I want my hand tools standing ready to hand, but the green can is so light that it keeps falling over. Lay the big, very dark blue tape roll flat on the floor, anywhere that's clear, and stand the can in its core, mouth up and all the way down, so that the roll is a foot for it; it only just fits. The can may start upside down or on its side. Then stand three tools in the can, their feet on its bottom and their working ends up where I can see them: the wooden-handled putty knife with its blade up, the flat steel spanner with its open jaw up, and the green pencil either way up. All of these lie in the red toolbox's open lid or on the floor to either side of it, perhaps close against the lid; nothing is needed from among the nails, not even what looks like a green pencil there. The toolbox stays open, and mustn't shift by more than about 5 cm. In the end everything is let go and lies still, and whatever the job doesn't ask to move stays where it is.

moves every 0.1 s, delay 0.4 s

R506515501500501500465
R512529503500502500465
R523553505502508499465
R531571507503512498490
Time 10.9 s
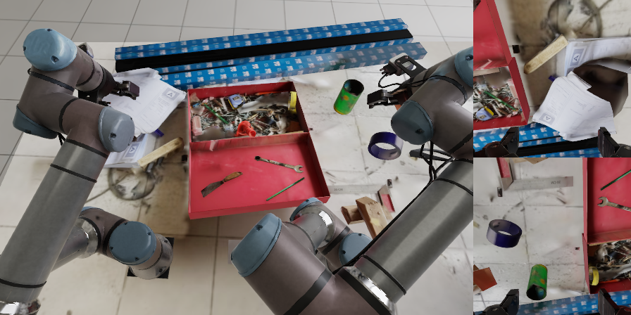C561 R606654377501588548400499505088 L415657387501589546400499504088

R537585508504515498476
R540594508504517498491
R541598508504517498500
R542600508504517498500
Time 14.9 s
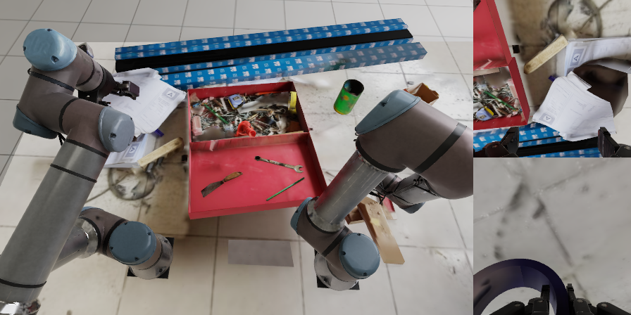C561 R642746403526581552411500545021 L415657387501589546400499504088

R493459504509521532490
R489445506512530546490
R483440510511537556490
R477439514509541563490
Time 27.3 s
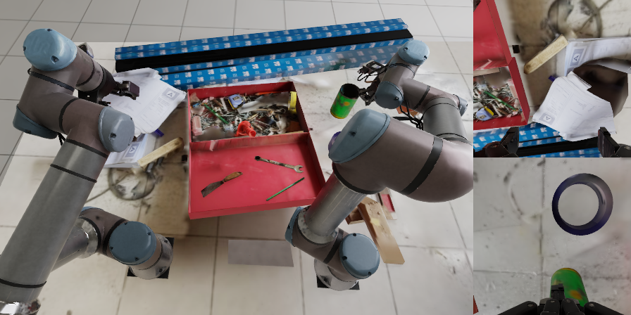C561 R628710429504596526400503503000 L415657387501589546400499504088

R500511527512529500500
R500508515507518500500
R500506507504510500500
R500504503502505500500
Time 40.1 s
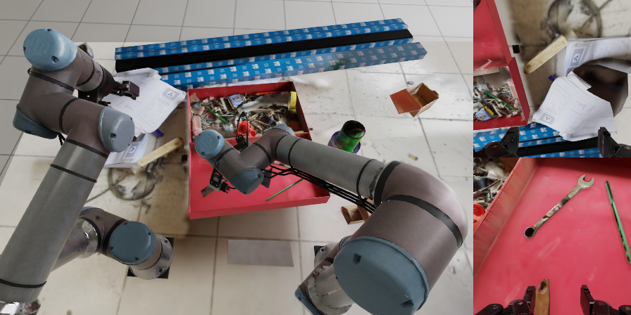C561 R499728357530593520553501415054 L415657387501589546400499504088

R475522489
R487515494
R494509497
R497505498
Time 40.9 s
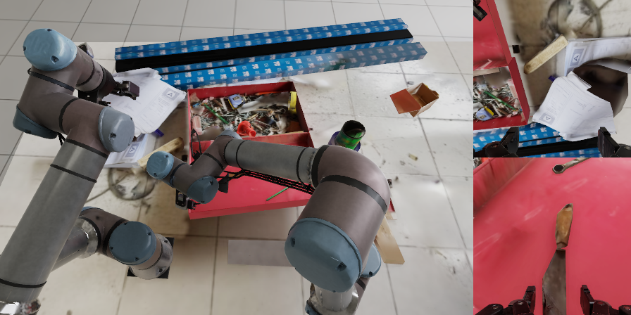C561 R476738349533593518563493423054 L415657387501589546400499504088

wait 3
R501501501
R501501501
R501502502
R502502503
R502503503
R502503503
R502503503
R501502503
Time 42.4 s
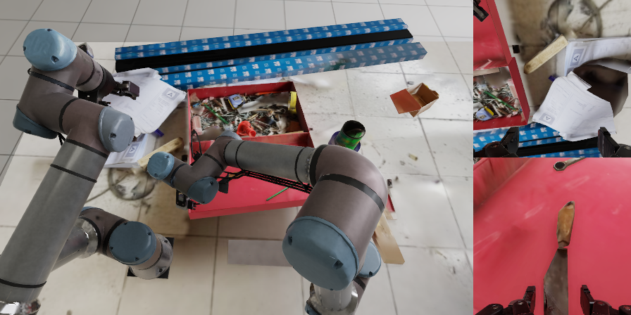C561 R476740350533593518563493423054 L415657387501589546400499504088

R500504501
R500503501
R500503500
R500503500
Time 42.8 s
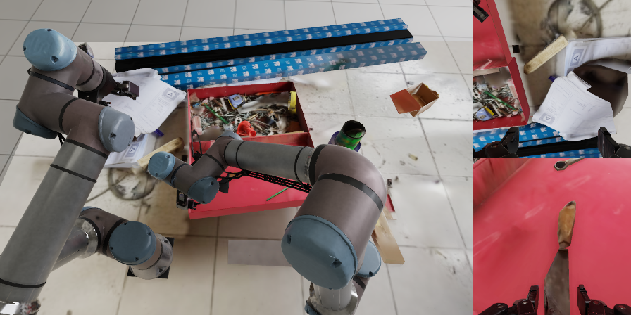C561 R476740350533593518563493423045 L415657387501589546400499504088

R500503500
R500503500
R500503500
R500503500
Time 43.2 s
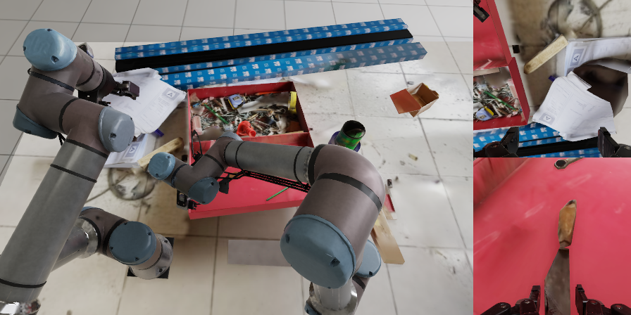C561 R476741350533593518563493423043 L415657387501589546400499504088

R500503500
R500503500
R500503500
R500500500
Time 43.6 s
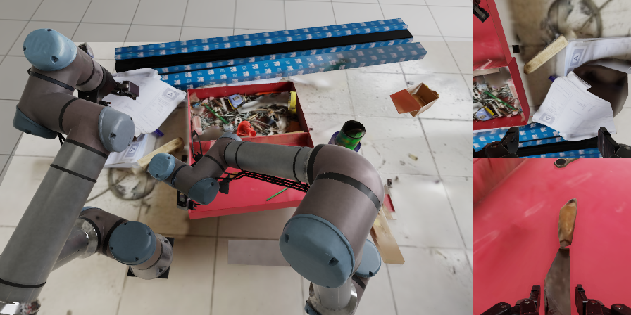C561 R476742350533593518563493423043 L415657387501589546400499504088

hold
R500499500
R500498499
R500497499
R500497499
R500497500500500500460
R500498500500500500460
R500498501500500500460
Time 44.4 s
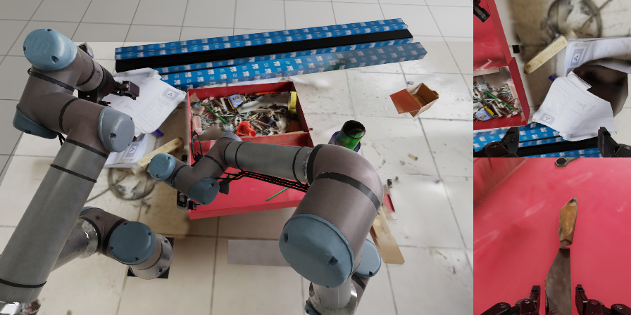C561 R476742350533593518563493423043 L415657387501589546400499504088

R500498501
R500499500500500500468
R500499500500500501470
R499499501500500501470
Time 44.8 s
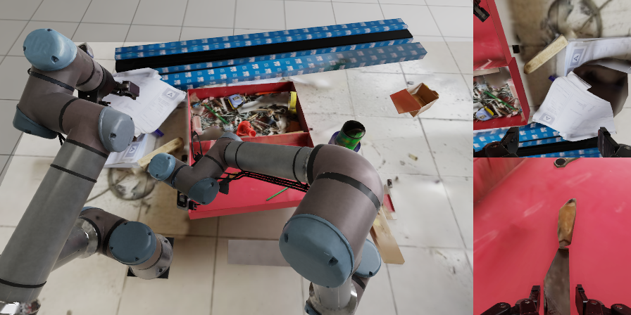C561 R476742350533593518563493423038 L415657387501589546400499504088

R499499501500500501470
hold
hold
R510488503
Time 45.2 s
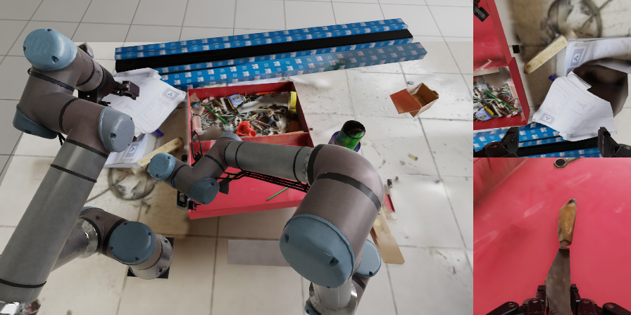C561 R476742350533593518563493423030 L415657387501589546400499504088

R519475506
R540462515
R559453522
R575450528495500507490
R585450531490500515490
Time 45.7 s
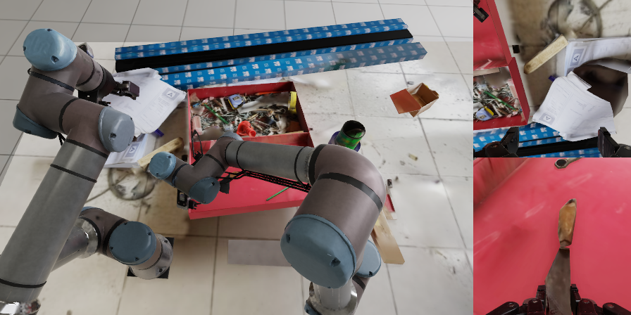C561 R477741350532593518563493423030 L415657387501589546400499504088

R590452532484500522490
R592453533481500527490
R593454533480499530490
R593455533480499530490
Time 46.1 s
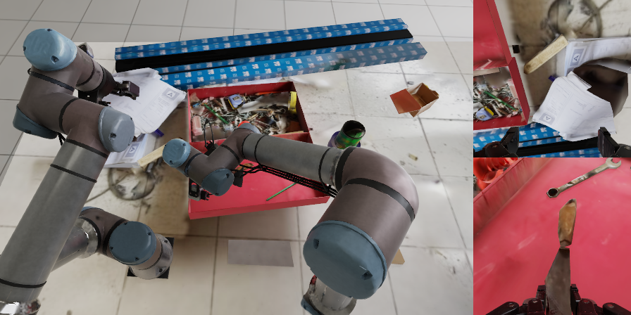C561 R489730355531594517563493423030 L415657387501589546400499504088

R594455533481499531490
R594456534481500530490
R595456534482500530490
R595454536482501530490
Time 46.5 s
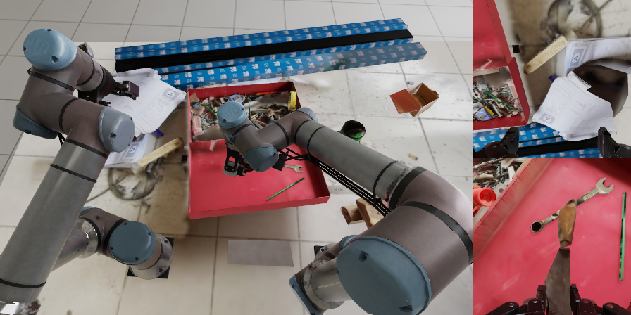C561 R511719363511599502564495423030 L415657387501589546400499504088

R595454536482501530490
R596454536482501530490
R596455536481501531490
R597455536481500531490
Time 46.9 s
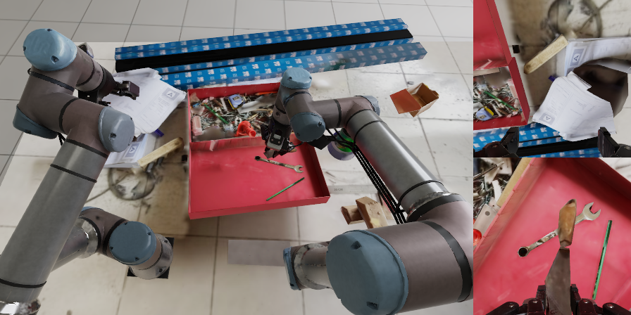C561 R534709371486598485565498424030 L415657387501589546400499504088

R597456536480500533490
R598456536479500534490
R599458537481501532490
R600459537483501528490
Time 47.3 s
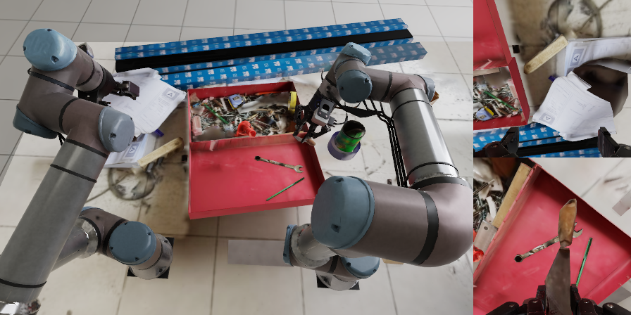C561 R557698380463588471565503424030 L415657387501589546400499504088

R595465536488501520490
R589472533492500513490
R569484525495500507490
R550495518497500504490
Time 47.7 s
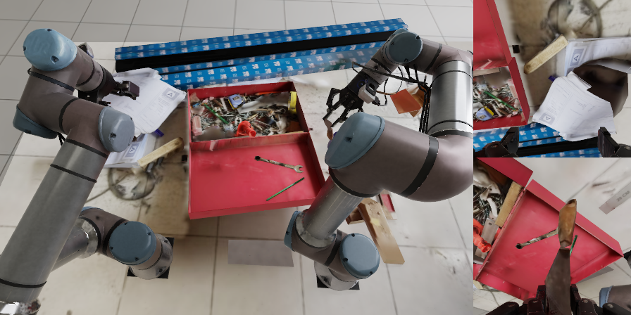C561 R584686389439566457563508423030 L415657387501589546400499504088

R531500511
R517502506
R509502503
R504501501
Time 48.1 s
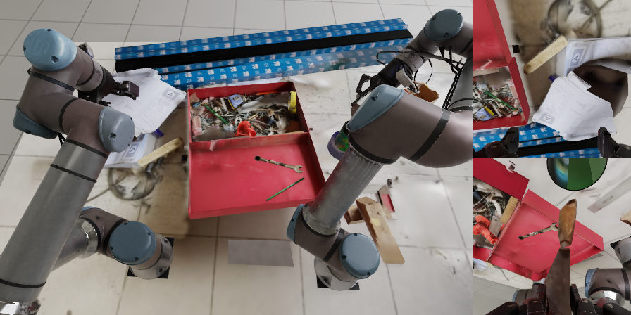C561 R602680396433557453562510422030 L415657387501589546400499504088

R502501501
hold
hold
hold
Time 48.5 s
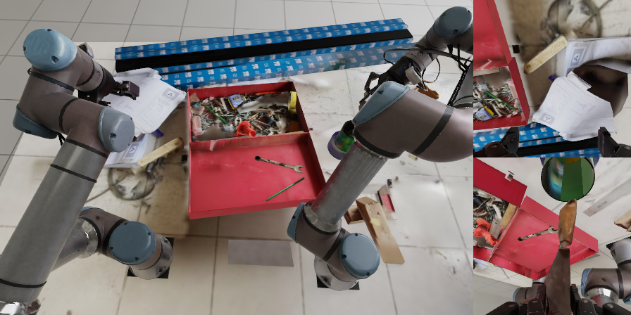C561 R607680398432556453562510422030 L415657387501589546400499504088

hold
hold
hold
R502508503499500501490
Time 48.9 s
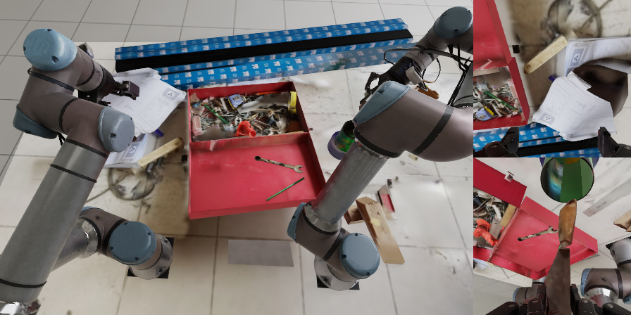C561 R608681398432556453562510422030 L415657387501589546400499504088

R505516507497500503490
R507535508497500503490
R509550509498500503490
R510563509
R510571508
R510572508
R510572507
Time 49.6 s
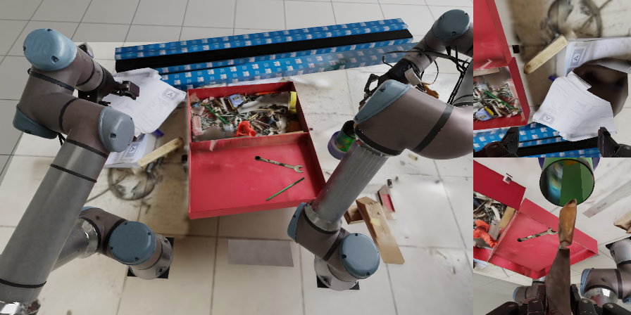C561 R609686400431553451562509422030 L415657387501589546400499504088

R508561506
R507552504
R506543503
R505537503
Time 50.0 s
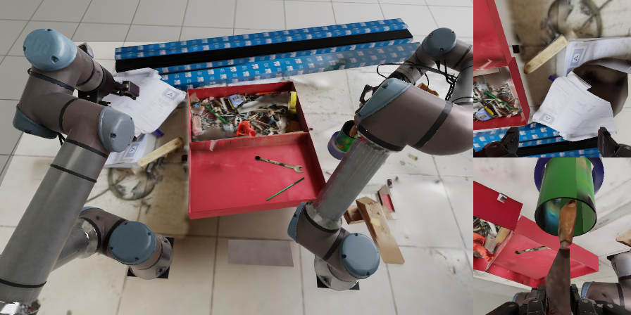C561 R611700402430553451562510422030 L415657387501589546400499504088

R504530502
R503524502
R502517501
R501512500
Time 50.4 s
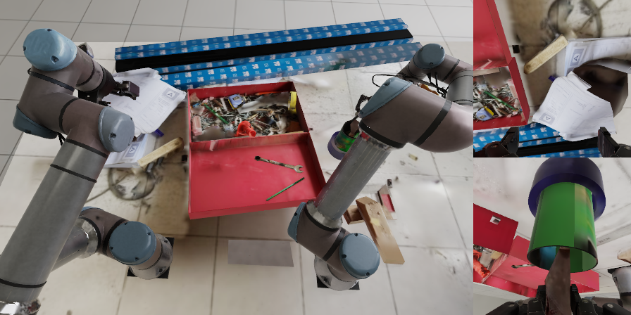C561 R613713403430552451562510422030 L415657387501589546400499504088

R501507500500500500514
R501505499500500500513
R500503499500500500513
R500502499500500500513
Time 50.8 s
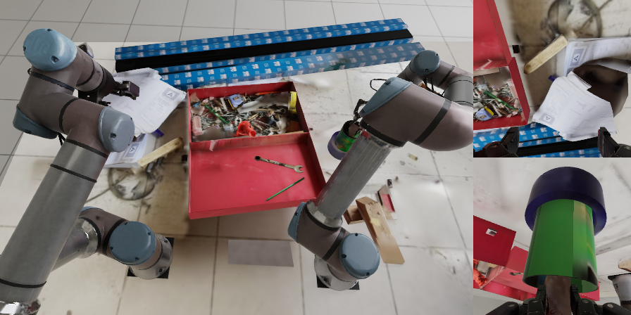C561 R614719404430552451562510422030 L415657387501589546400499504088

R500501499499500500513
hold
hold
hold
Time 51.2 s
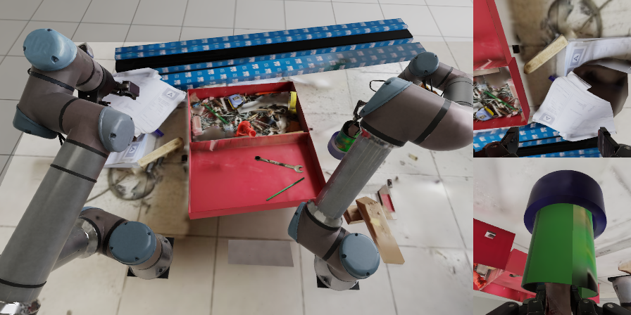C561 R614721404430553451562510422037 L415657387501589546400499504088

hold
hold
hold
R506493505
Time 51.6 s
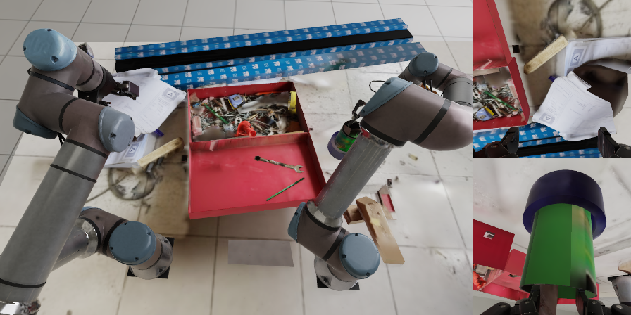C561 R614721403430552451562509422044 L415657387501589546400499504088

R512487509
R521476516
R529468521
R510461510509497503500
R489458497518493506500
R465462482534485512500
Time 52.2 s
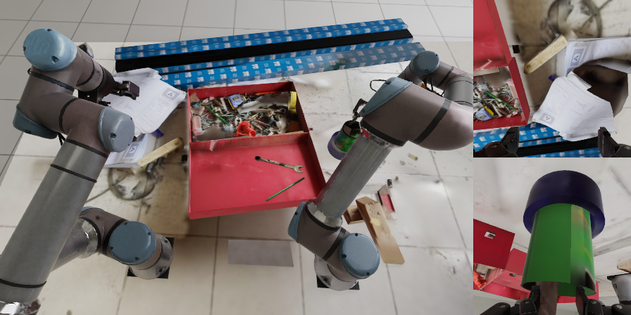C561 R616719405430552451562509422044 L415657387501589546400499504088

R448466472548478516500
R433477463558471517500
R424484457564466517500
R416495452567462515500
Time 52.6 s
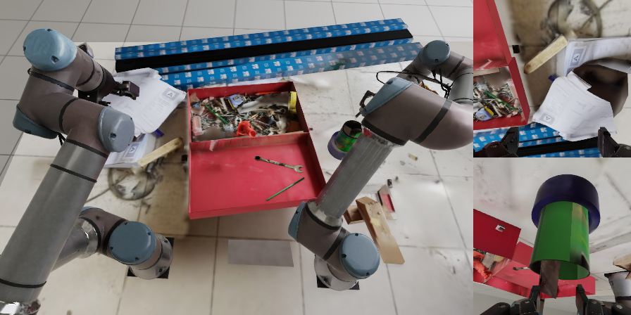C561 R618711407430553452563515424044 L415657387501589546400499504088

R411503448568459513500
R410516447568456510500
R409527447568455508500
R414541451567453504500
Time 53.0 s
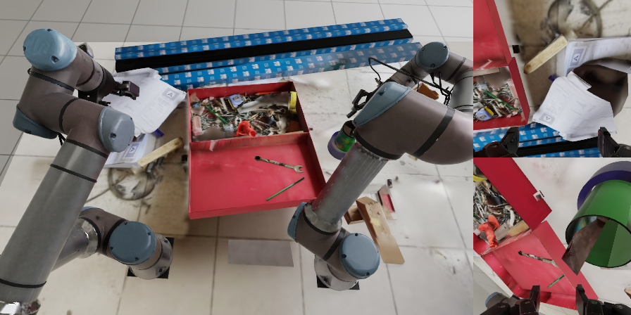C561 R604704399431563464572552454044 L415657387501589546400499504088

R418552454566451501500
R427563460564450497500
R435570465563448494500
R447572473555453492500
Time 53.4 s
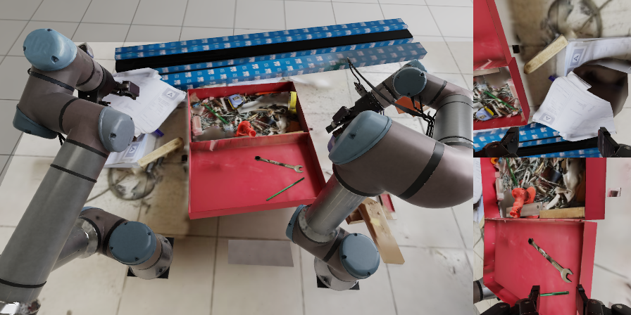C561 R582707387435574480572567515044 L415657387501589546400499504088

R457573480548458491500
R469559486534470493500
R478546491522481495500
R487529494512490497500
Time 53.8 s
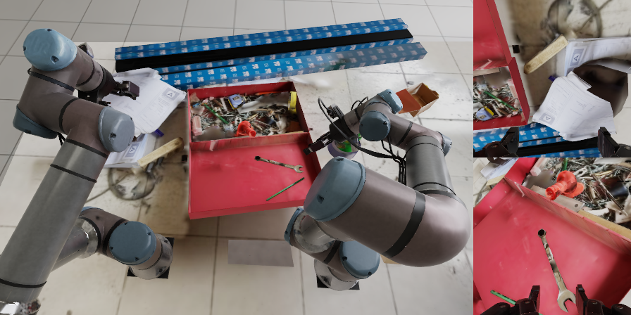C561 R564721378442581497554541573044 L415657387501589546400499504088

R492517497506495499500
R496509498503498500500
R497504499
R498502499
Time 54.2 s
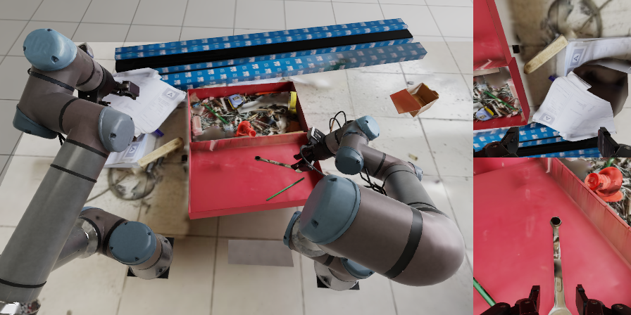C561 R556736374447584508532511594044 L415657387501589546400499504088

hold
hold
hold
hold
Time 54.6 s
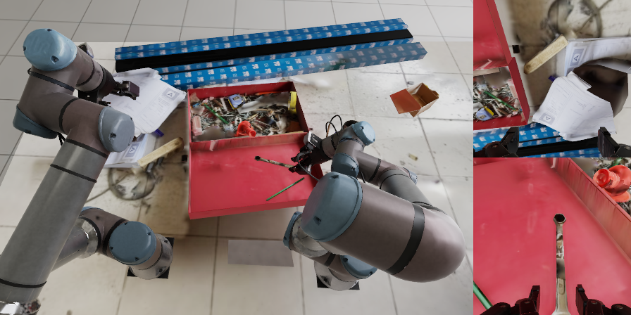C561 R555739374447584510530508595044 L415657387501589546400499504088

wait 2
R500500501500500500484
R500501502500500499484
R500501503500500499484
R500502503
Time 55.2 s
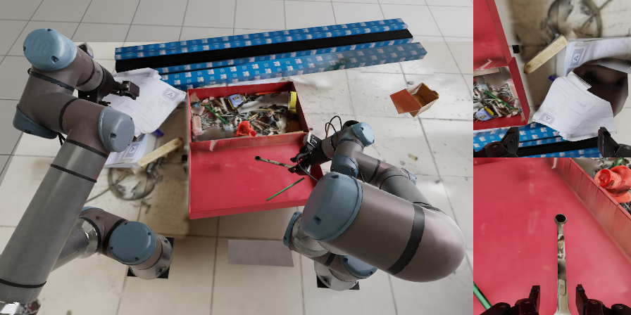C561 R554739374447584510529507595044 L415657387501589546400499504088

R500502504500500500493
R500502504
R500502504
R500502504
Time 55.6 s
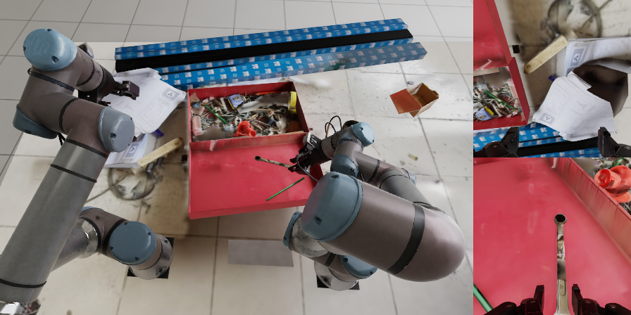C561 R554740374447584510529507595031 L415657387501589546400499504088

R500502503
R500503502
R500503502
R500503501
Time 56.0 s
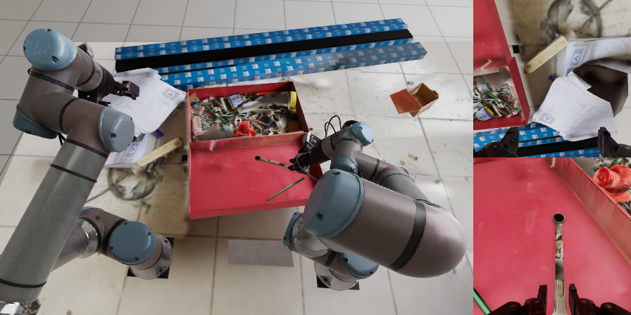C561 R554740375447584510529507595027 L415657387501589546400499504088

R500503501
R500503500
R500503500
R500503499
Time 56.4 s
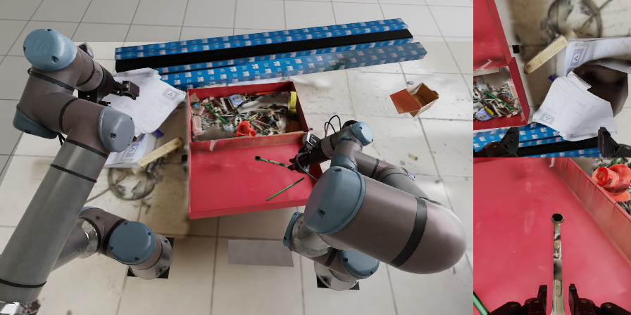C561 R554741375447584510529507595027 L415657387501589546400499504088

R500503499
R499503499
R500503500
R500503500
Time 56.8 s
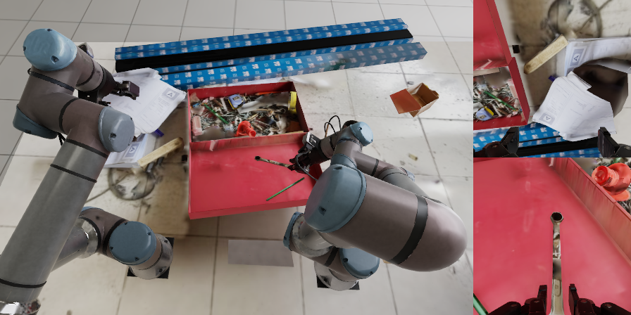C561 R554741375447584510529507595027 L415657387501589546400499504088

R500503500
R500503500
R500503500
R499503499
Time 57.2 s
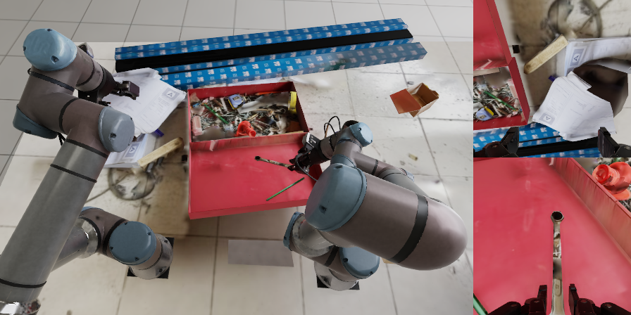C561 R554742375447584510529507595027 L415657387501589546400499504088

R499503499
R499503499
R499503500
R500503500
